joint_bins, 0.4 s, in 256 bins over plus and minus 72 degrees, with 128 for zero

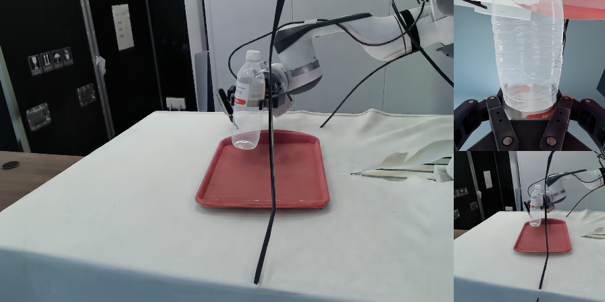R joints -100 97 69 -105 -8 98 64, 479 -84 145, 3 100 3, -99 3 -13, 63. Camera 244 767 391, 30 -87 -38, -95 -30 -8

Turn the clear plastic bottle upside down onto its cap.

126 133 130 128 124 128 56 101
